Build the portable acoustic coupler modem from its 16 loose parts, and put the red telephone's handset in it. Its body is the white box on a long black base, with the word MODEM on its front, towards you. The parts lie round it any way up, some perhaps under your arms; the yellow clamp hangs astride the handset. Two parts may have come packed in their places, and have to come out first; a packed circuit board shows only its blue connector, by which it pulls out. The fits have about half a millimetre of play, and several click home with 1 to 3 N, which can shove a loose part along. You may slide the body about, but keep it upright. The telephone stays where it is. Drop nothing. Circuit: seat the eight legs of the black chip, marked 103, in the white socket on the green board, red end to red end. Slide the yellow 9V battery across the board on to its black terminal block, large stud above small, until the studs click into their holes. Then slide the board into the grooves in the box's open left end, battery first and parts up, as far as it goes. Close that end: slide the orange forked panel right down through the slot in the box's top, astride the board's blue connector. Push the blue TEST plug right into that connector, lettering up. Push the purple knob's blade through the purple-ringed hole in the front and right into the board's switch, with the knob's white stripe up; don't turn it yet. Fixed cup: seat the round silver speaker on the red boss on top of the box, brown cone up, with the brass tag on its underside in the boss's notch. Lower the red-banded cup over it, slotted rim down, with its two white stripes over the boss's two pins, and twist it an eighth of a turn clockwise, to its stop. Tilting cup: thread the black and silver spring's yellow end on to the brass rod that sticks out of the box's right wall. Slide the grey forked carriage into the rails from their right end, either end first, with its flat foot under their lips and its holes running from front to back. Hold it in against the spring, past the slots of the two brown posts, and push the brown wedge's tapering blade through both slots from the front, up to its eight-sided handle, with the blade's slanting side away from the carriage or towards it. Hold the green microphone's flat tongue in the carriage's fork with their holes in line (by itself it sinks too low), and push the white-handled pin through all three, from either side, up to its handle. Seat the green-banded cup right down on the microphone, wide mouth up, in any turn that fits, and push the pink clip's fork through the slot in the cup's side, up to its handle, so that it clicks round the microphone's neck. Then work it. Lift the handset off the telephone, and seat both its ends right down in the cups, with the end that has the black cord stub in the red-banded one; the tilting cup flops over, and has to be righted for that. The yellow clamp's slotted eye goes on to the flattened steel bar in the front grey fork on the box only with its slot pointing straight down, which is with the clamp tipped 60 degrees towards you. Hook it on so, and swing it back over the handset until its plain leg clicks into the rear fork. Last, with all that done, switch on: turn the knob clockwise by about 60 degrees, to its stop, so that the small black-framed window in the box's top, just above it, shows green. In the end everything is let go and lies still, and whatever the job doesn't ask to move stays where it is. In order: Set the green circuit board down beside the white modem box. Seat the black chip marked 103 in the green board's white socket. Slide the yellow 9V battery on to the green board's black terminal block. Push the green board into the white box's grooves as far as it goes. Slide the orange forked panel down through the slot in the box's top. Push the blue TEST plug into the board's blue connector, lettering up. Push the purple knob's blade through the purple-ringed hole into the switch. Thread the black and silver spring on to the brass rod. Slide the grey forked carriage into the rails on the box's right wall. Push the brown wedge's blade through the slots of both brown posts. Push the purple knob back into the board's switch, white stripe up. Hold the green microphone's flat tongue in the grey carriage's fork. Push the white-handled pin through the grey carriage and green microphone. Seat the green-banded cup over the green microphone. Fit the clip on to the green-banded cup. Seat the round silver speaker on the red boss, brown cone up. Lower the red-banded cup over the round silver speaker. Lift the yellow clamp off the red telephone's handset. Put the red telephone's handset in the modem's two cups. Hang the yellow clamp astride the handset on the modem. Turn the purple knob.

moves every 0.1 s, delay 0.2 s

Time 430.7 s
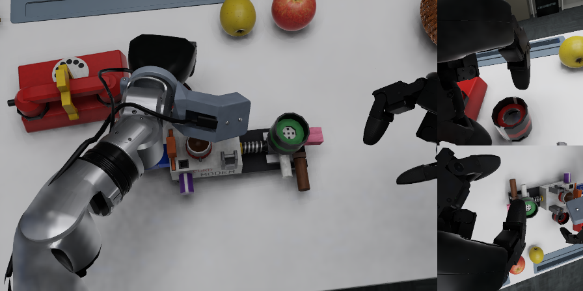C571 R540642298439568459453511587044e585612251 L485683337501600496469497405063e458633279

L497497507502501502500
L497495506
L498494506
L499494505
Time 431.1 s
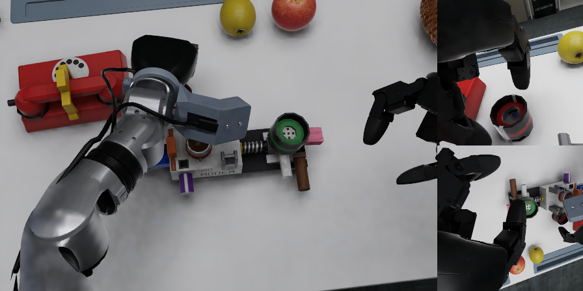C571 R540642298439568459453511587044e585612251 L484684338499600497467496406063e460633279

L498494505
L499496504
L499497503
L498499502
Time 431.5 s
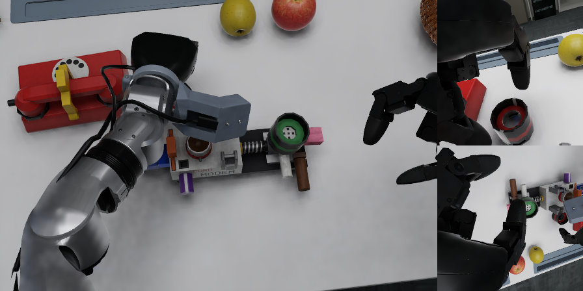C571 R540642298439568459453511587044e585612251 L484683339498600498467498406063e460633279

hold
hold
hold
hold
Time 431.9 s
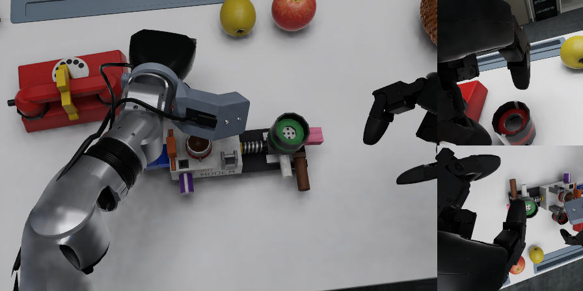C571 R540642298439568459453511587044e585612251 L484683339498600498468498405063e461633279

L501505500
L500509500
L500512499
L498512499
L499510498
L498510497
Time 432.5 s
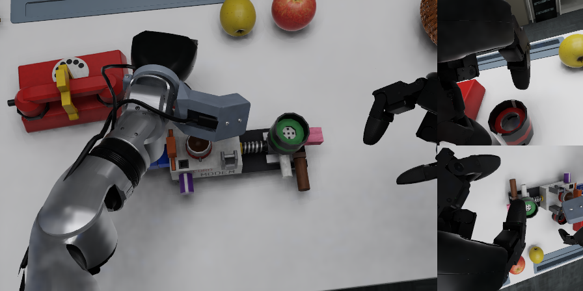C571 R540642298439568459453511587044e585612251 L484685340498600500468499405063e463633280

L498510497
L499512497
L499512497
L498509497
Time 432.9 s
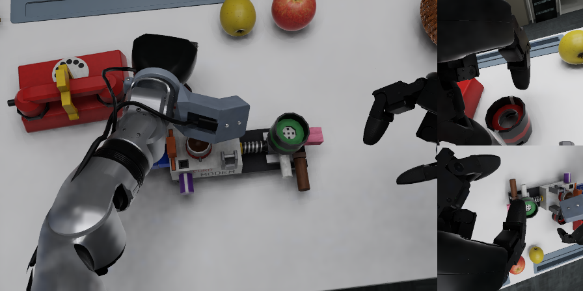C571 R540642298439568459453511587044e585612251 L484687340498600500467499405063e465634280

L497506498
L498504498
L499503498
L500502498
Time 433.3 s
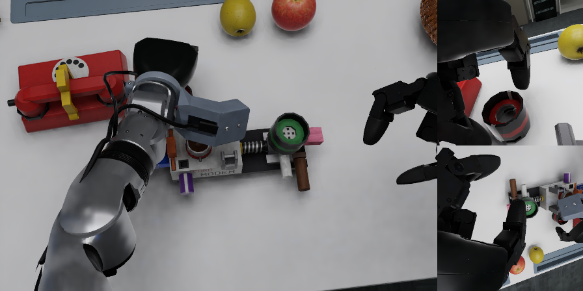C571 R540642298439568459453511587044e585612251 L484689340498600499468499405063e467634280

L500502498
L499503498
L499503498
L498502499
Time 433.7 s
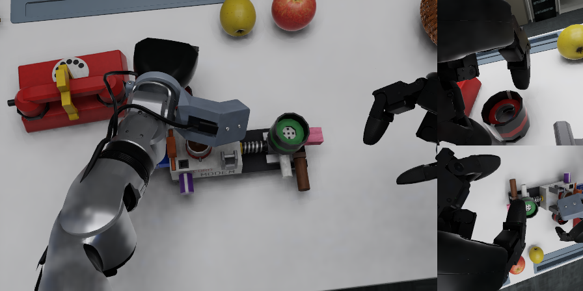C571 R540642298439568459453511587044e585612251 L484689340498600499467499405063e467634280

hold
hold
L500501499500500500468
L501501499500500500468
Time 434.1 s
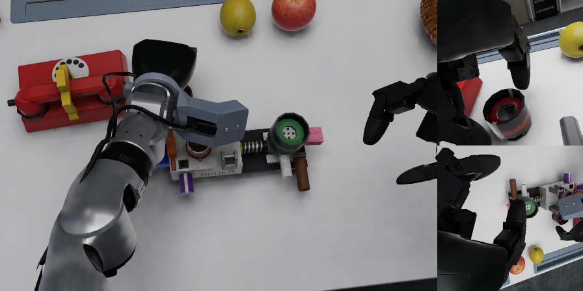C571 R540642298439568459453511587044e585612251 L484689340498600499468498405061e467634279

L501500500500500500475
L500500500500500500488
L500500500500500500488
L500499500500500500488
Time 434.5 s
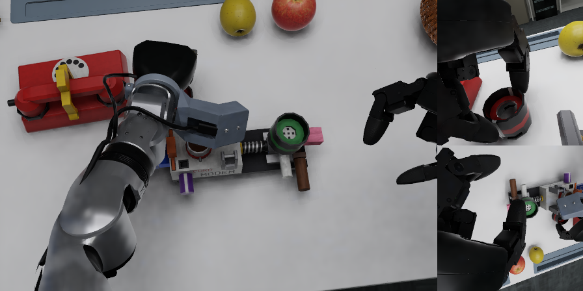C571 R540642298439568459453511587044e585612251 L484689339498600499468498405048e467634279

hold
hold
hold
hold
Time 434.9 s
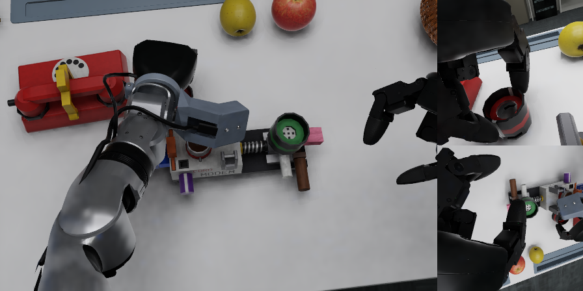C571 R540642298439568459453511587044e585612251 L484689339498600499468498405048e466634279

hold
L499499500
L500497500
L500496500
L501496500
L500495499500501500490
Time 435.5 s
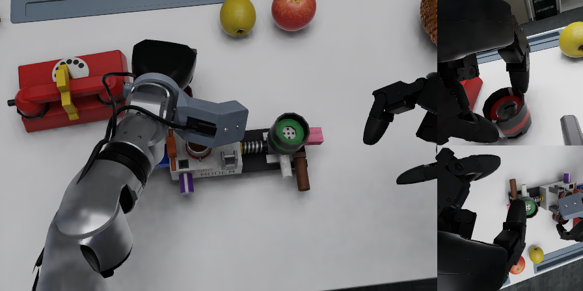C571 R540642298439568459453511587045e585612251 L484688339498600499468498405048e465634279

L499494499
L498491497
L498490496
L493485492501502500490
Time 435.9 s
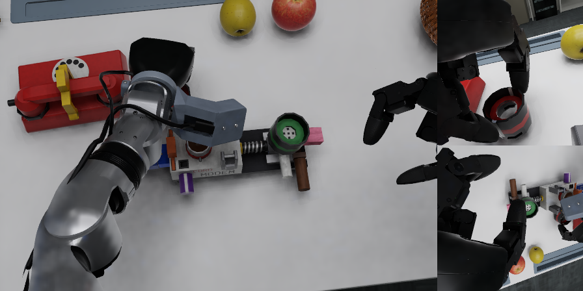C571 R540642298439568459453511587045e585612251 L483687339498600498467498405048e461634279

L490481488
L485475481
L485471475501502499490
L484470473501502498490
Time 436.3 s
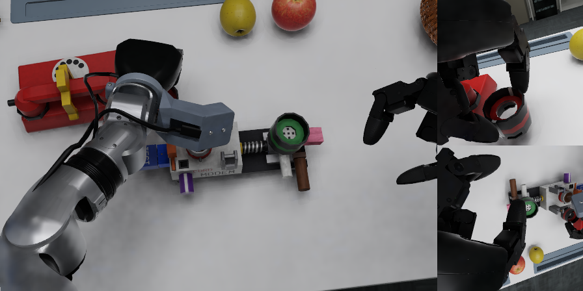C571 R540642298439568459453511587045e585612251 L477682334497600497467496406048e451632275

L486470474502503498490
L493478484502502498490
L492480482503502498490
L489481478502501497490
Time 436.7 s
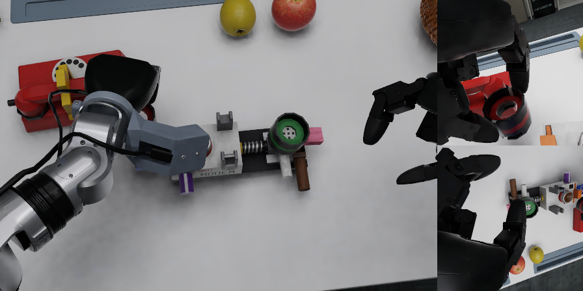C571 R540642298439568459453511587045e585612251 L470674324496600496465495407048e439628268

L482479474502500498490
L488481472503501497490
L489484470503502498490
L488485468504502498490
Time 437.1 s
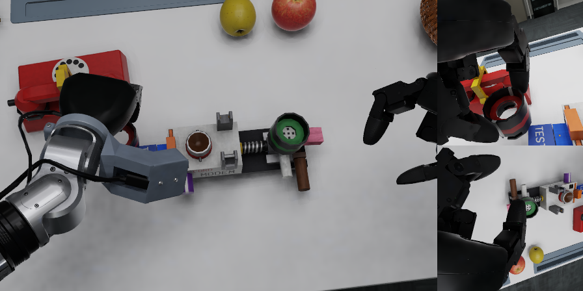C571 R540642298439568459453511587045e585612251 L465671314497600495464494407048e432623260

L494487482504501498490
L498493480504502498490
L498500475504502498490
L494505465503501499490
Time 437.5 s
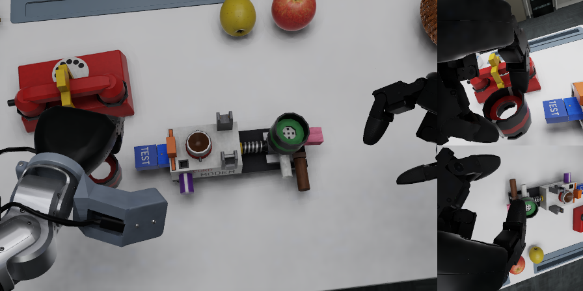C571 R540642298439568459453511587045e585612251 L462668304498600496462495407048e427618251

L501511469503502499490
L506516473503502499490
L507520477503502500490
L505515483503502500490
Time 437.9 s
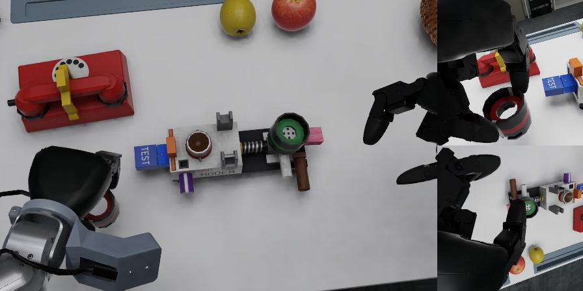C571 R540642298439568459453511587045e585612251 L462674290499600496462496408048e425617245

L505514490503502501490
L504515494502502501490
L503516495
L500514496
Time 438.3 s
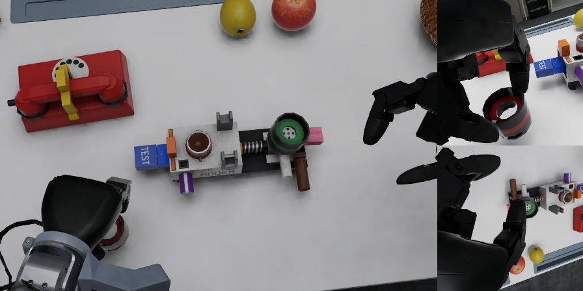C571 R540642298439568459453511587045e585612251 L464679286499600497460497408048e426621243

L501511496
L501509497501501500490
L501508497
L501507497
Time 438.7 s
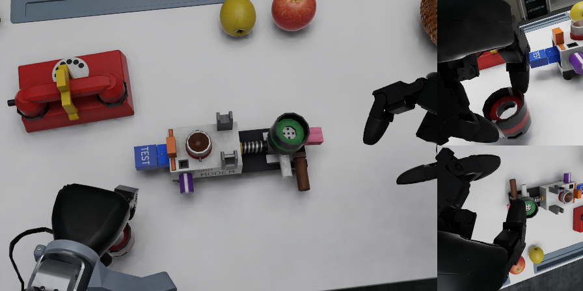C571 R540642298439568459453511587045e585612251 L464684285498600497460497408048e427624243

L502507496
L501507496501502501490
L501504497
L500502498
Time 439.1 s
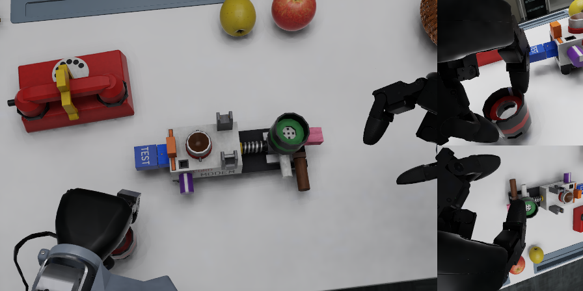C571 R540642298439568459453511587045e585612251 L465686284498600497459497409048e427626243

hold
hold
L501503499
L501506499501500499490
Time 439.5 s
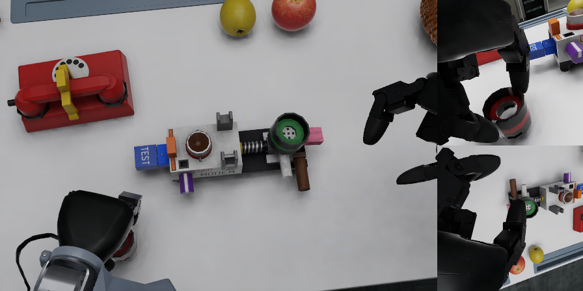C571 R540642298439568459453511587045e585612251 L465687284497600498458497409048e427627243

L500506500
L499506499
L499505499
L500504498
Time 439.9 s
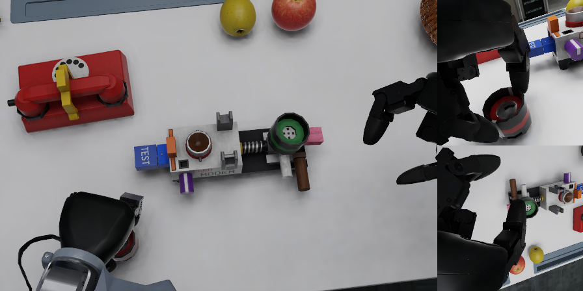C571 R540642298439568459453511587045e585612251 L465688284498600499458498409048e428628243

L500502498
L500501498
hold
hold
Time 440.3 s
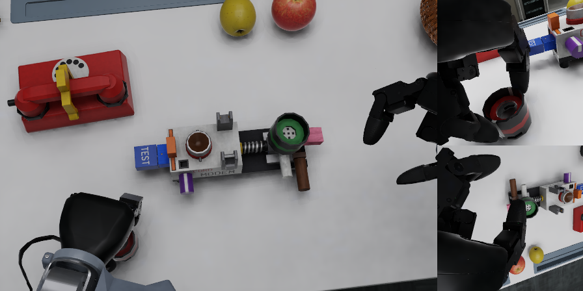C571 R540642298439568459453511587045e585612251 L465689284498600499458498409048e428628243

hold
hold
hold
L500500500500500500524
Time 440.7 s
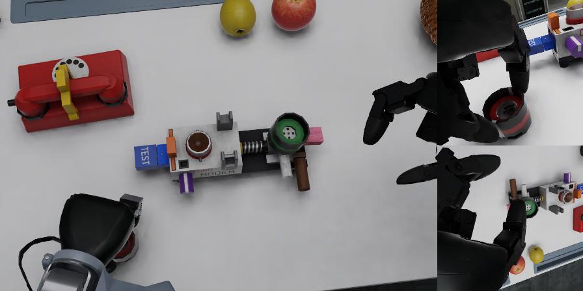C571 R540642298439568459453511587045e585612251 L465689284498600499459498409048e428628243

L501500500500500500524
L501500500500500500519
L501499501501500500513
L501492500501500500509
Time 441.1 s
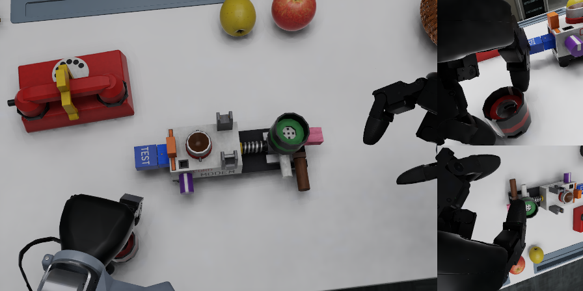C571 R540642298439568459453511587045e585612251 L465689284498600498459498409059e428628243

L501485500500500500507
L501481500499497495506
L501482501499494491505
L501486501498491485505
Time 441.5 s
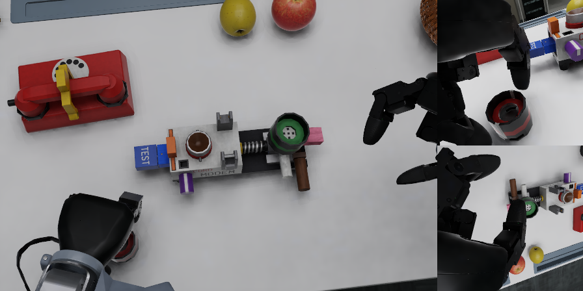C571 R540642298439568459453511587045e585612251 L464685284500600498460498408063e427625242

L501488502497489483505
L499490502497488481505
L496490503497487481505
L494491504497487481500
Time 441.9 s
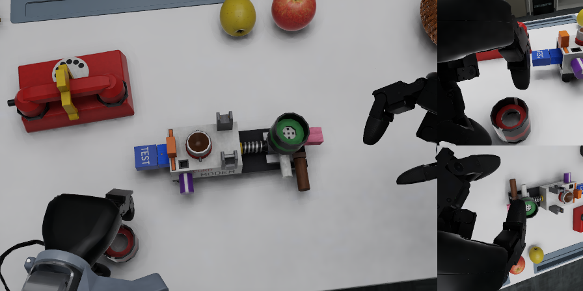C571 R540642298439568459453511587045e585612251 L465681283520598496472501404063e426621239

L494491505497487482500
L494492505498487482500
L493492504498487482500
L493493504498487481500
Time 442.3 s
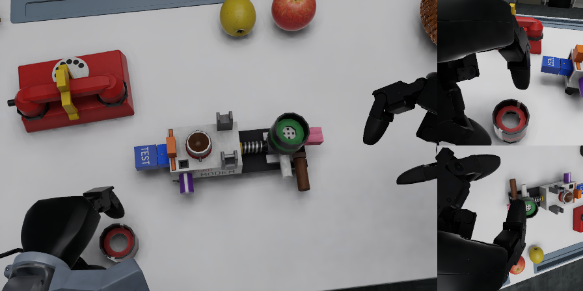C571 R540642298439568459453511587045e585612251 L463679284538593496484502401064e425619238

L493494505497487481500
L495498505497486482500
L497501505497486482500
L499504504498489485500
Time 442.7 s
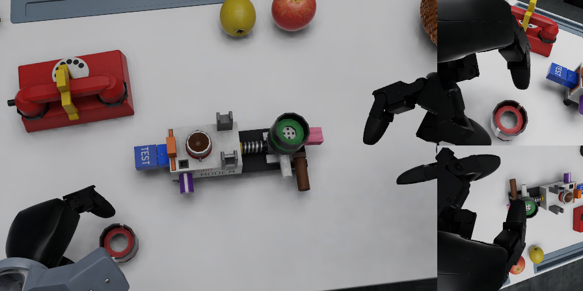C571 R540642298439568459453511587045e585612251 L462678284559581501501500400064e425619236

L499505504499491488500
L500506503498493491500
L500507502498493491500
L499505501498494494500
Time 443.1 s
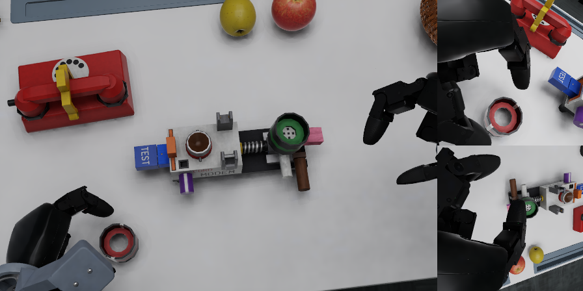C571 R540642298439568459453511587045e585612251 L463679285569572505510498400064e426622235

L498503501499496497500
L498501501
L498501501
L498501501
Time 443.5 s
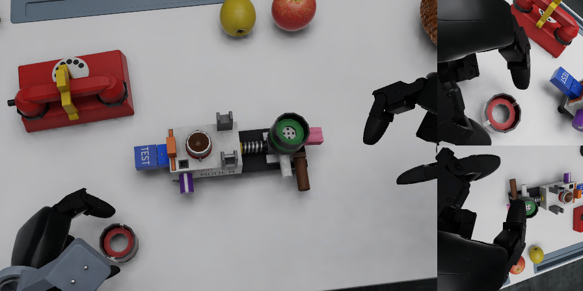C571 R540642298439568459453511587045e585612251 L463680285572569507513497401064e426624234

L497500501
L498500501
hold
hold
hold
